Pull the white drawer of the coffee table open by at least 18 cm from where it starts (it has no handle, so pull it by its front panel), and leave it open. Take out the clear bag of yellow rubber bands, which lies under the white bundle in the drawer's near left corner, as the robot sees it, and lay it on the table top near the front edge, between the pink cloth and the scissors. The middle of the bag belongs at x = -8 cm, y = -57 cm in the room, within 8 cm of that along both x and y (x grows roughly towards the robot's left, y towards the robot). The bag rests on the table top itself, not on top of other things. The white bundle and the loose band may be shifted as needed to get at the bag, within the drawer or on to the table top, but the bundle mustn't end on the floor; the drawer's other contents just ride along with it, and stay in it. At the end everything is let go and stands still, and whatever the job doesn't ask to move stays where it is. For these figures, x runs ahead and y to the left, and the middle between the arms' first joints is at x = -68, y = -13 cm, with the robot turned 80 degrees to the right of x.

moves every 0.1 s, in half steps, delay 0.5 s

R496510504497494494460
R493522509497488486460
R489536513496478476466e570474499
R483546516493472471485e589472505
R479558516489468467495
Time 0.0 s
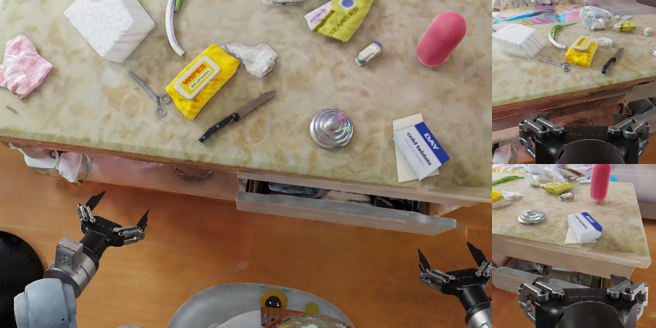C574 R604767286489562578599500515104e577724144 L436767310529558576593502462104e435730164

R478560520491468467500
R478560522490466465500
R478562520490466465500
R478560522490466465500
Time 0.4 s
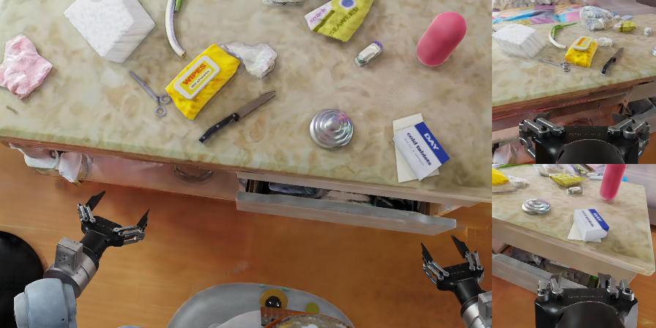C574 R602773288489566574594484529061e587722145 L436767310529558576593502462104e435730164

R478562522490466463500
R480560524490464463500
R478560522488464465500
R480560522490466463500e546524578
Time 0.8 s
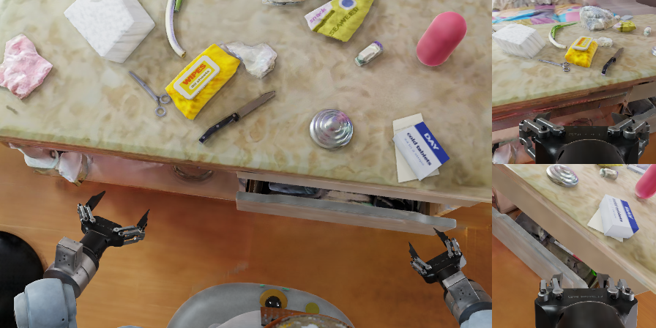C574 R598786292491574566577463552060e606720153 L436767310529558576593502462104e435730164

R480560522490466463500e525536574
R480556518491472471500
R486546519493474473500
R489536513494480479500
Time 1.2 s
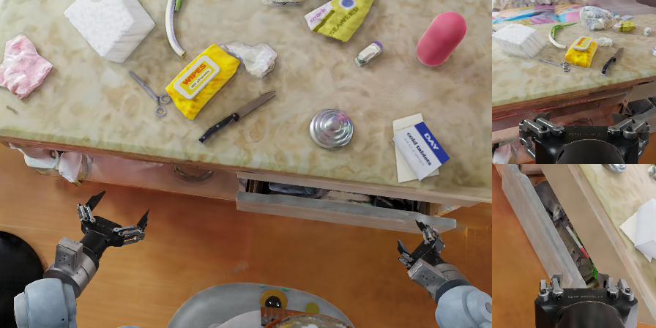C574 R595797296496580560553451570060e620720164 L436767310529558576593502462104e435730164

R493524511497488486500e477536512
R498512504497494494500e471530495
R496504500
R504500502
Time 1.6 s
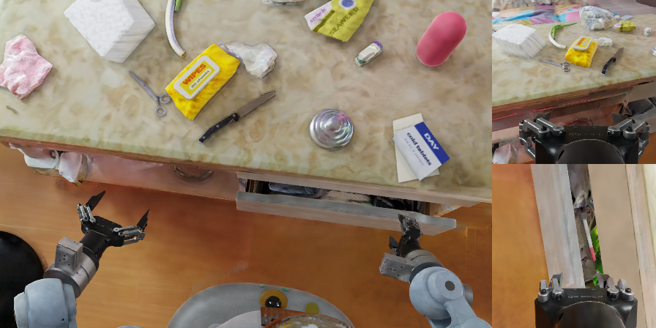C574 R591810301505584554518446582060e627725179 L436767310529558576593502462104e435730164

hold
hold
R503518512
R504538522
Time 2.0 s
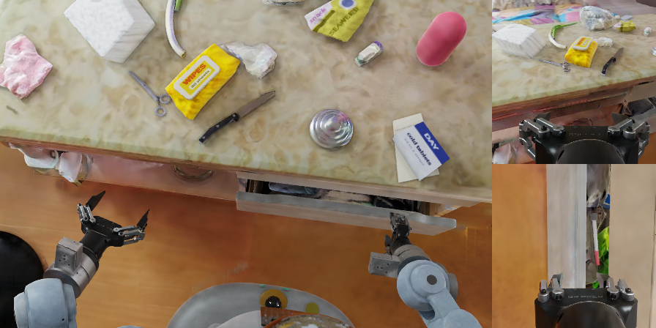C574 R590813302506585553510447584060e625730183 L436767310529558576593502462104e435730164

R505552526e457548508
R505558530e449554509
R507550525
R510540523
R504534520
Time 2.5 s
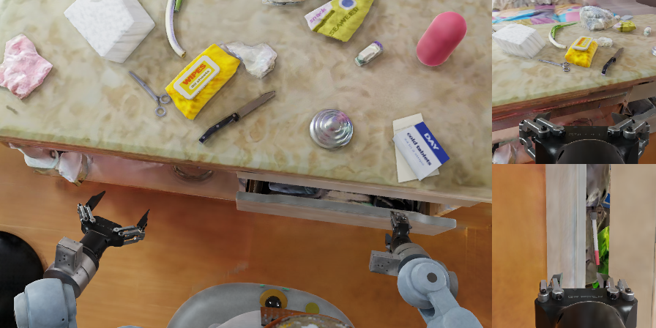C574 R590816304506585553510447584060e623732184 L436767310529558576593502462104e435730164

R504532516e471526509
R503518510e476518502
R502506502
hold
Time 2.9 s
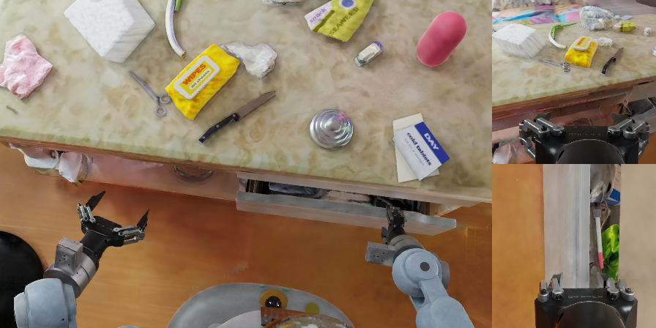C574 R591826310506585553510447584060e616740186 L436767310529558576593502462104e435730164

hold
R500500496500500498460
R499498492500500498460
R494500484500500500471
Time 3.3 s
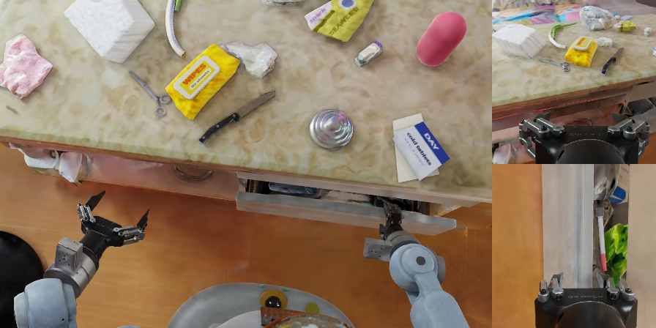C574 R591830312506585552510447584060e613743188 L436767310529558576593502462104e435730164

R494504477498500500489
R492508461e487494467
R491508449e484490455
R489510431
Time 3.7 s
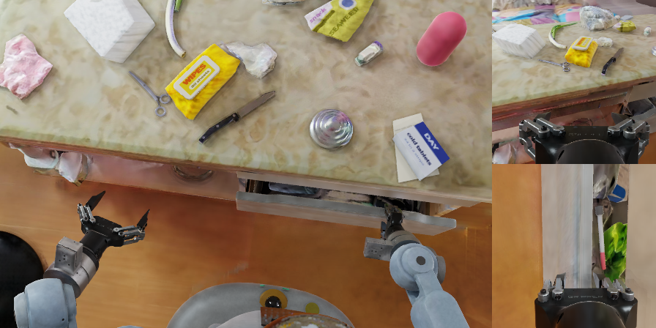C574 R592829312507585553510447584040e613743187 L436767310529558576593502462104e435730164

R488510419
R487510409
R487510405
R486510403e483456427
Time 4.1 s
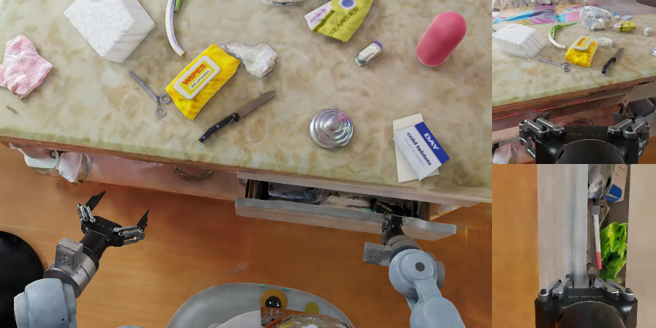C574 R591828308508584554510446583021e612742183 L436767310529558576593502462104e435730164

R486510401e477454426
R486510403
R488510403
R489510409
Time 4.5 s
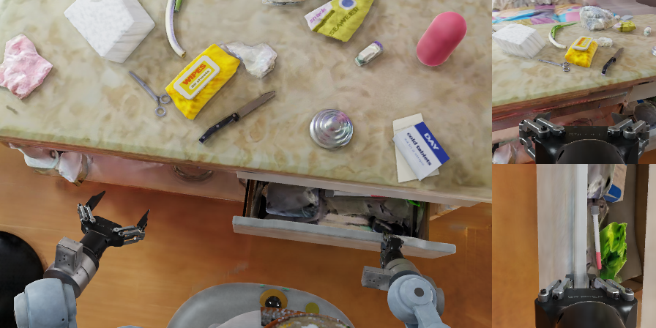C574 R589828293508584554510445583021e610735170 L436767310529558576593502462104e435730164

R490510415
R491508435e482464462
R495508448e481474470
R497508468498500500540
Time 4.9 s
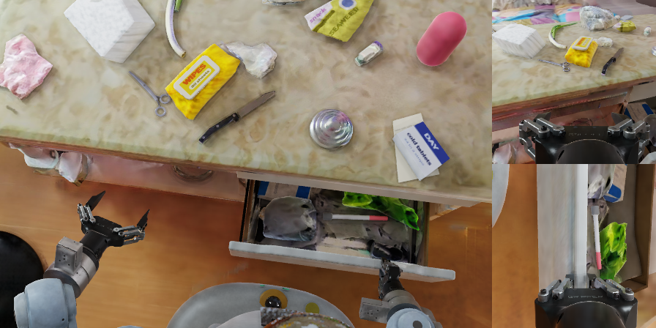C574 R587828278508584554510445583021e608727159 L436767310529558576593502462104e435730164

R498506482498500500540
R499504494498500500540
R498502498500500500524
R498500500500500500512
